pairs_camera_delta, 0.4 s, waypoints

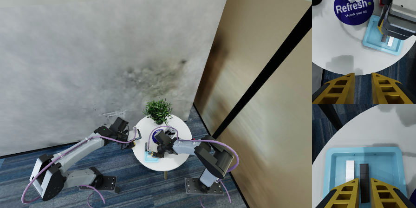R -22 329 853, -57 50 65, 3 -78 63, 11. L -142 242 801, 49 44 76, 30 73 -61, 20. Camera 884, -2 -64 -77

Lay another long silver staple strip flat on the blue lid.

R: position x=-1 y=-2 z=+1 rotation rx=+0.2 ry=+0.4 rz=+0.2 grip=-7 | L: grip=-1
